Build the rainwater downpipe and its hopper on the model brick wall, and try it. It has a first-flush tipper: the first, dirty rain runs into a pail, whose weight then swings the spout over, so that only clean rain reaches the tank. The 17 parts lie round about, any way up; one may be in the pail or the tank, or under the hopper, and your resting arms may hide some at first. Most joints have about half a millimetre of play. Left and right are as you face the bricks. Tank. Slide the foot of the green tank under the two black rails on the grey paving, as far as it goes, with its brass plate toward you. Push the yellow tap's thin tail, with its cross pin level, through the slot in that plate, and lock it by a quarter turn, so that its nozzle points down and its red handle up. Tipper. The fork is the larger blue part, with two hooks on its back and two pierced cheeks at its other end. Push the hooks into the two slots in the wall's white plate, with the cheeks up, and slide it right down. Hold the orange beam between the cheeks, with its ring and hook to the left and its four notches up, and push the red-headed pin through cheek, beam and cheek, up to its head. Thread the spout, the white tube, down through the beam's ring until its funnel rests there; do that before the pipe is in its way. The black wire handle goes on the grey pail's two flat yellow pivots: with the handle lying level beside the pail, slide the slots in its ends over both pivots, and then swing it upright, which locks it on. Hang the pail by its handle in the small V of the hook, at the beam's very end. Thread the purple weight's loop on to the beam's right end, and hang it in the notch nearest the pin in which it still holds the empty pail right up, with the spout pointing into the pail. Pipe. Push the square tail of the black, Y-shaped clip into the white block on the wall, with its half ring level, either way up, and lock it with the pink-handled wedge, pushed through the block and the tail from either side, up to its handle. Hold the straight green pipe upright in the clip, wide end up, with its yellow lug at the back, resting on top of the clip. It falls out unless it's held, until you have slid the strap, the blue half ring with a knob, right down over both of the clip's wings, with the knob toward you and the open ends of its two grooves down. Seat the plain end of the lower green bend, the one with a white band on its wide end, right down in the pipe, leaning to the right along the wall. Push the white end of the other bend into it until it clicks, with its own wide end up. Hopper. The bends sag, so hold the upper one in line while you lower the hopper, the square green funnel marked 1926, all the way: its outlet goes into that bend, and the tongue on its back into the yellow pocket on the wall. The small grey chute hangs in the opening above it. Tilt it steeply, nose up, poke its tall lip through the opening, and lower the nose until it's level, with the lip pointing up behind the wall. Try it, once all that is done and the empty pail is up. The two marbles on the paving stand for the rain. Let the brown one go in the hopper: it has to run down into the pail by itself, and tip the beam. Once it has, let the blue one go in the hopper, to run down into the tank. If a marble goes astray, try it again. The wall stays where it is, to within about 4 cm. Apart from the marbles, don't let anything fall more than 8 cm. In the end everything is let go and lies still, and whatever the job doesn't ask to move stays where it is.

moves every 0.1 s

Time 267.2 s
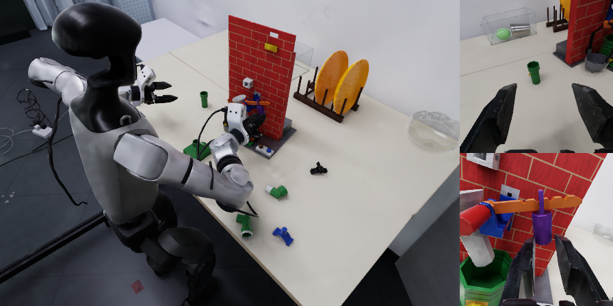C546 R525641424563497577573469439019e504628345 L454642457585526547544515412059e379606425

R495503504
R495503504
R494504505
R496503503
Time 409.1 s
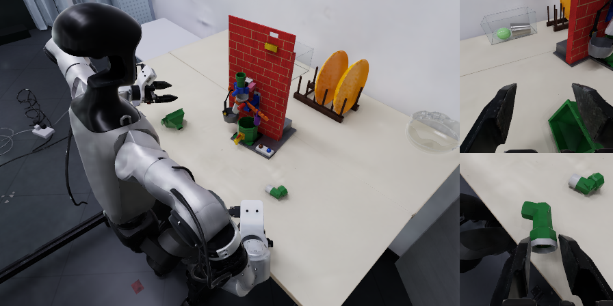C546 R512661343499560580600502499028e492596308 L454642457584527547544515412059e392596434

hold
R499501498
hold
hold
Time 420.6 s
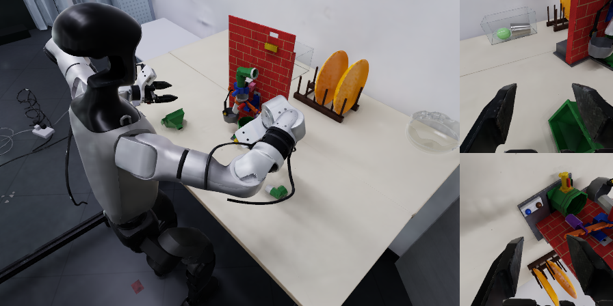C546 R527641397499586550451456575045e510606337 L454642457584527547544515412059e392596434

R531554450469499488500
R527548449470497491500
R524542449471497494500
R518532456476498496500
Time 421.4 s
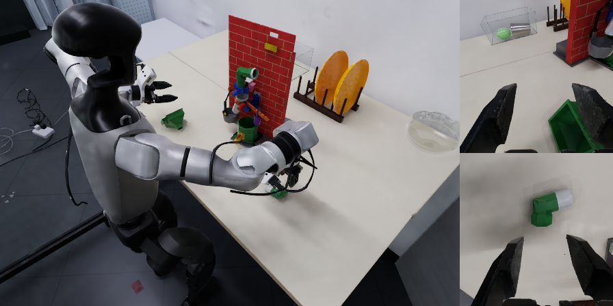C546 R539660375510599508444499583045e510608342 L454642457584527547544515412059e392596434

R500503496
R500503498
R500503498
R500503497
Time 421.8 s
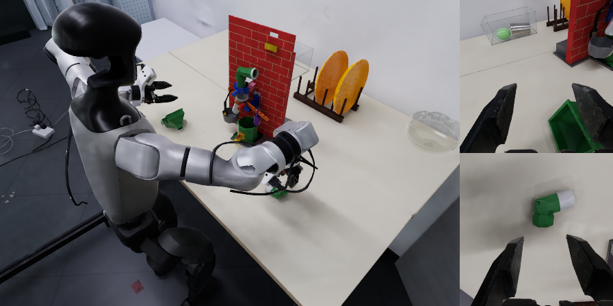C546 R539660375510599507444499583045e510608342 L454642457584527547544515412059e392596434

R500502498
R499501499
R500501499
hold
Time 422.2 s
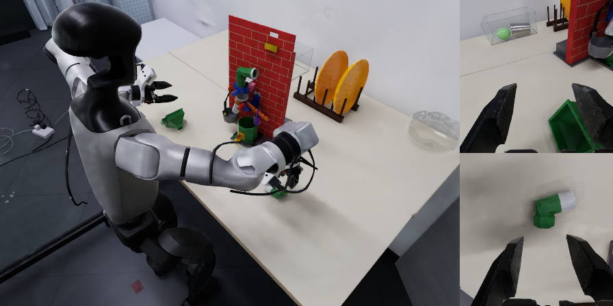C546 R539661374510599507444500583045e510608342 L454642457584527547544515412059e392596434

R500507500
R500513501501500499500
R501517502
R501516504
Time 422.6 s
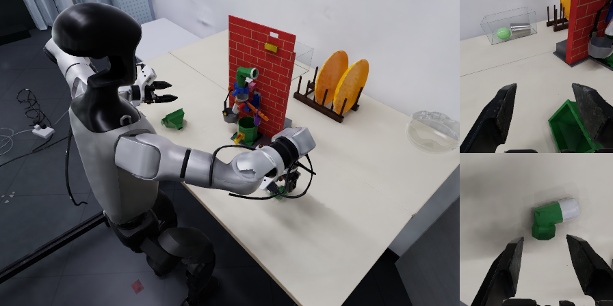C546 R538666374509599507444499583045e510611342 L454642457584527547544515412059e392596434

R502515504502501498500
R502516504
R502509503
R502503501
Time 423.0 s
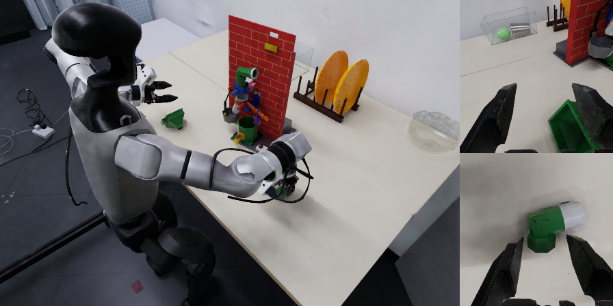C546 R538670375510599509445498583045e510613342 L454642457584527547544515412059e392596434

R502500499501500500460
R502499500501500499460
R502499499500500499470
R502499499500500499473
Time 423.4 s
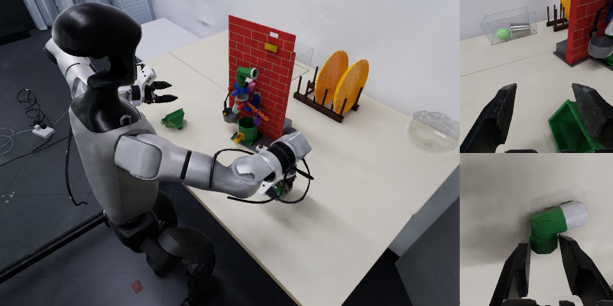C546 R538671375510599509444498583028e510613342 L454642457584527547544515412059e392596434

R501499499500500500473
R501500499500500500473
hold
hold
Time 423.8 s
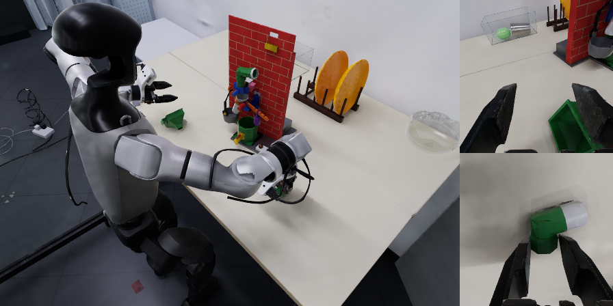C546 R538671375510599510445497583028e510613342 L454642457584527547544515412059e392596434

hold
hold
R500491500
R500483500
R499479502
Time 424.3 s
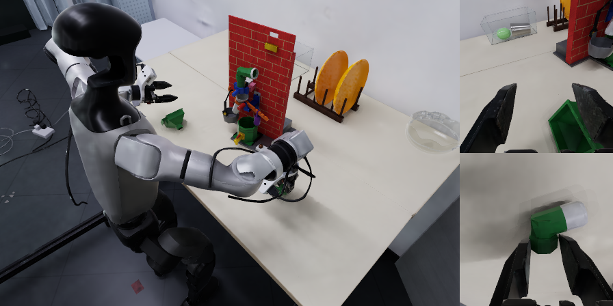C546 R539667374511599508445499583028e510611341 L454642457584527547544515412059e392596434

R498479503e502485498
R498487503e501488498
R497496500
R496502501
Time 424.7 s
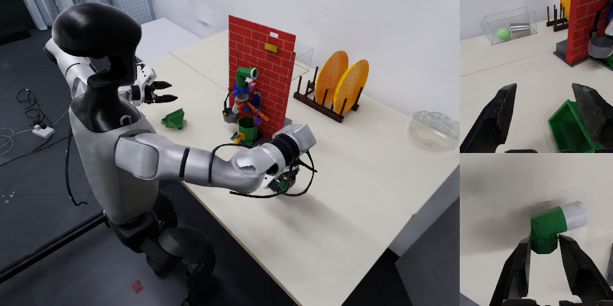C546 R539663375511599509445499583028e510608341 L454642457584527547544515412059e392596434

R498500502
hold
hold
hold
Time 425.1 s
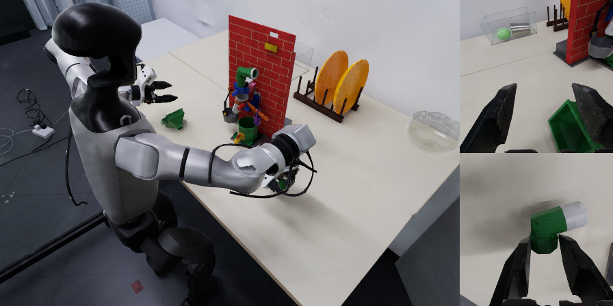C546 R538663375510599509445498583028e510608341 L454642457584527547544515412059e392596434

hold
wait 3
R505497505499499493490
R511494509498499487490
R517488519499498477490
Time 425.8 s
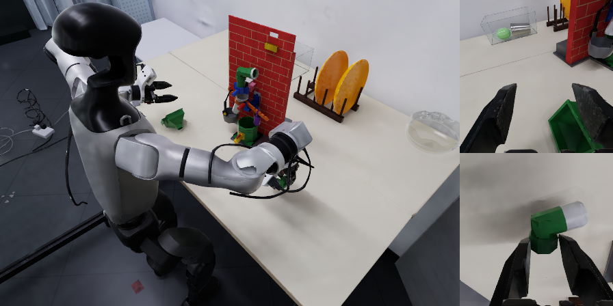C546 R541661377520598508444505582028e510608341 L454642457584527547544515412059e392596434

R522484525499497470490
R521475534503498465490
R520468539506500462490
R511461545514501463490
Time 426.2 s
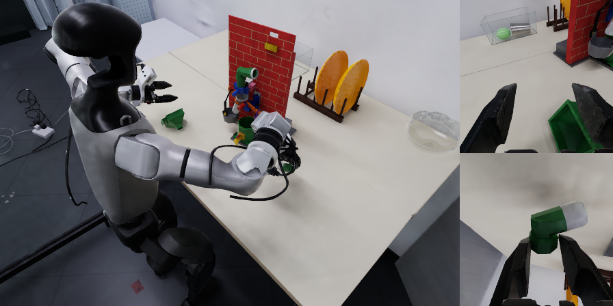C546 R546655387552585510446523581028e510610341 L454642457584527547544515412059e392596434

R506455547520501465490
R501449546527498470490
R498444545531495473490
R492439539534491477490
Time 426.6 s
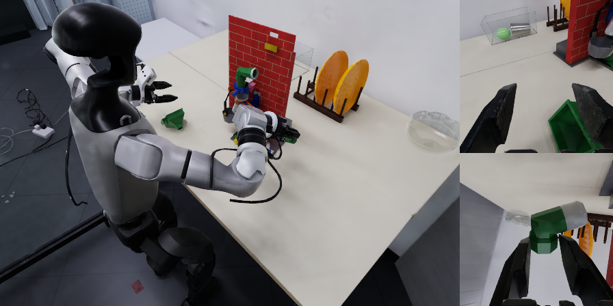C546 R546638404579551534452516586028e510614342 L454642457584527547544515412059e392596434

R487436536534486480490
R480433528532482482490
R476432522530480483490
R468436515527479485490
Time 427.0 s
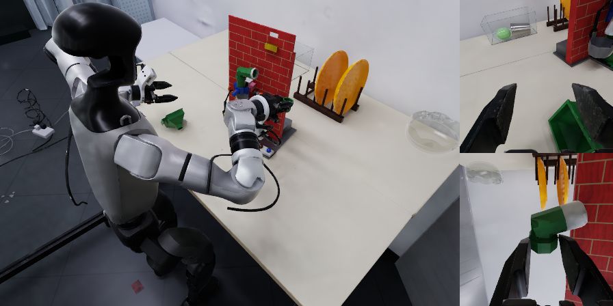C546 R539618414575519564436496576028e509615339 L454642457584527547544515412059e392596434

R465439510525479486490
R469451512519483489490
R475463516515487491490
R485479519509493494490
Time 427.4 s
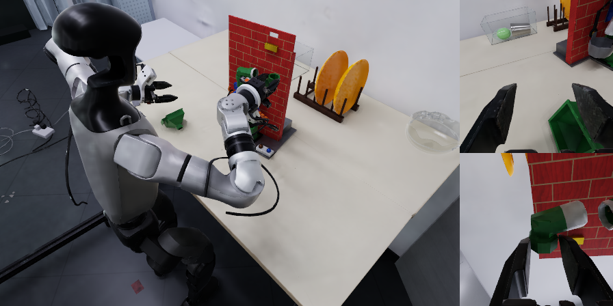C546 R529604419561497579421489561028e509615337 L454642457584527547544515412059e392596434

R492488520506496496490
R498495513502499498490
R501497505e501496505
R501497500e501495500
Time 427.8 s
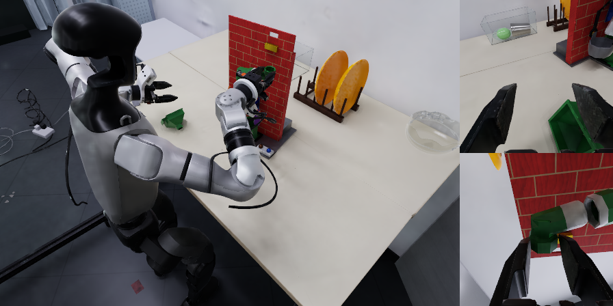C546 R527602423559494581419490558028e509615341 L454642457584527547544515412060e392596434

R501497500
R501497500
R501496499
R501496499
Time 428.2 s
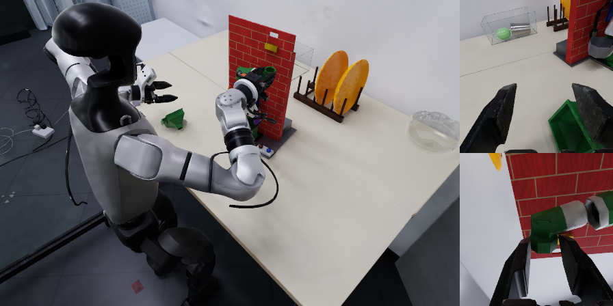C546 R528603423559494580420489559028e509615341 L454642457584527547544515412060e392596434

R500496499
R500497500
hold
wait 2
R499500501499501500490
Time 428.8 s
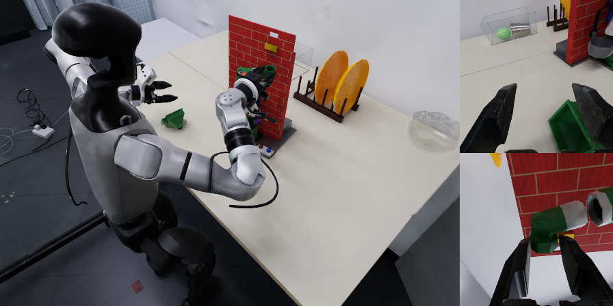C546 R528602423559493580420489559028e509615341 L454642457584527547544515412060e392596434

R498500502498502501490
R497501503496502501490
R496504503495501502490
R497505503495501502490
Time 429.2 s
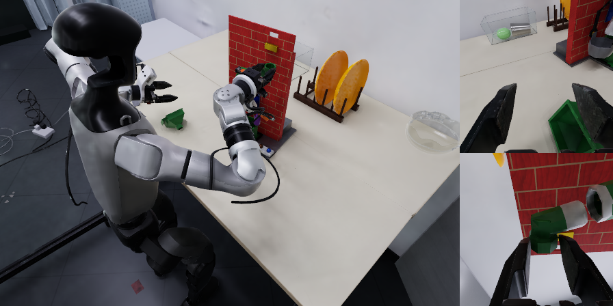C546 R527600423562495579421491561028e510613343 L454642457584527547544515412060e392596434

R497505504495502503490
R497504503496501502490
R499505501497501501490e501494501
R501505500
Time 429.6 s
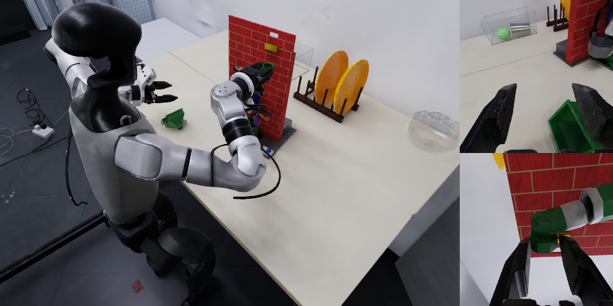C546 R526601424563498578422492562028e510612345 L454642457584527547544515412060e392596434

R501504500
R500504500
R501503500
R501503500
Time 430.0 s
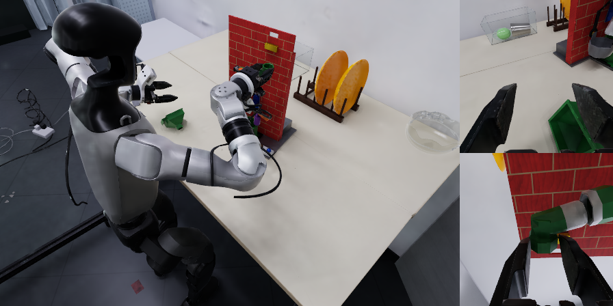C546 R526601424563499578422492563028e510611344 L454642457584527547544515412060e392596434

R501502500
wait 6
R499500500
R498500501500499501490
R497501502
R496501503
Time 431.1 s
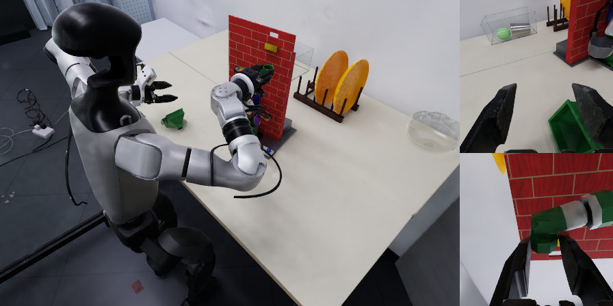C546 R526602424563500578422492563028e510611345 L454642457584527547544515412060e392596434

R495500504
R494501505
R494501505
R494501505
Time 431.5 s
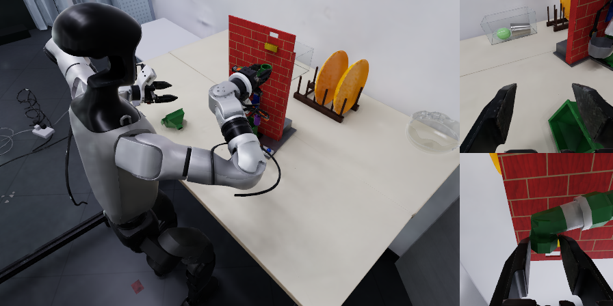C546 R525602425563500578423491563028e510612346 L454642457584527547544515412060e392596434

R493502505
R493502505
R495502504e501495505
R495502504e501494504
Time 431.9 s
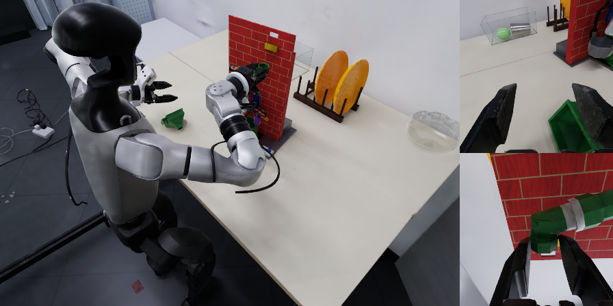C546 R523602427563499578423492563028e510611348 L454642457584527547544515412060e392596434

R496503503
R497504502
R497503502
R497503502
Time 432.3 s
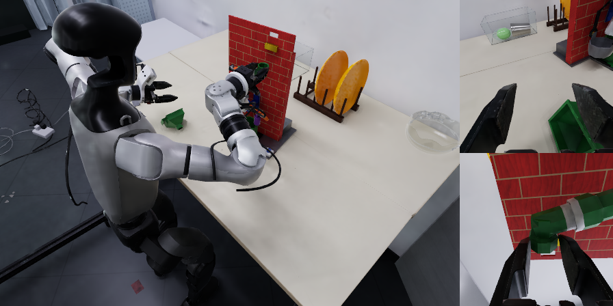C546 R523602427563499577423491563028e510610348 L454642457584527547544515412060e392596434

R497503502
R497503502
R497503502
R498502502
R498502501
R499501501
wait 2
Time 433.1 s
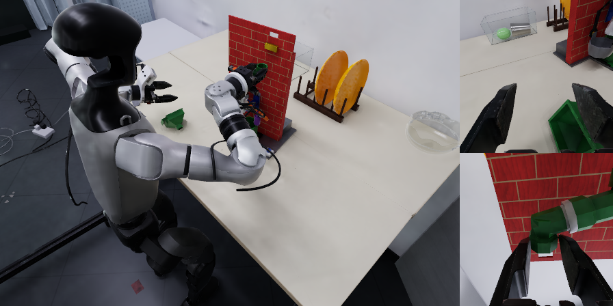C546 R523603427562500578422492562028e510610348 L454642457584527547544515412060e392596434

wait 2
R501499500
R502498501499500498490
R502497501499499497490
R501497502498499497490
